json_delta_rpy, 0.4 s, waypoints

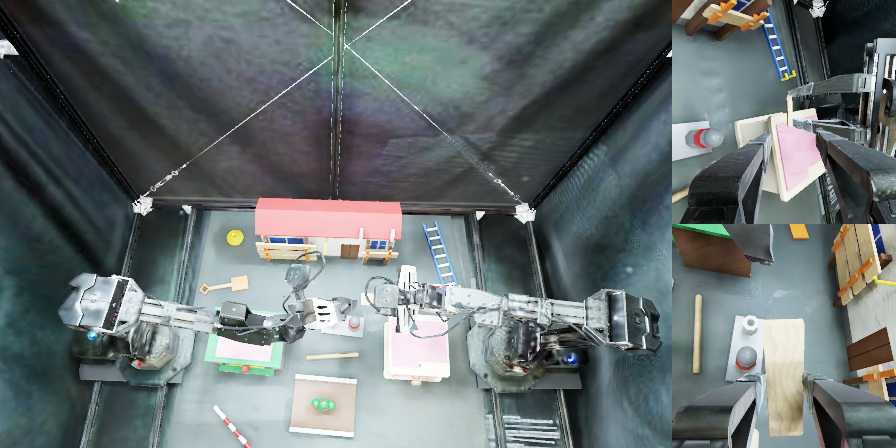R 86 -111 196, 20 62 -76, 97 -4 23, 25. L 63 -35 240, 45 -73 -51, -17 -63 76, 34. Camera -216 4 1238, 43 -1 -90, 2 -100 2

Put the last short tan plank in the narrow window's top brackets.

{"right": {"position": {"x": 2.2, "y": 4.4, "z": 4.7}, "rotation": {"roll": 0.9, "pitch": -0.1, "yaw": -0.1}, "grip": 0.30}, "left": {"position": {"x": 0.1, "y": 0.1, "z": -0.1}, "rotation": {"roll": 0.0, "pitch": 0.0, "yaw": 0.1}}}
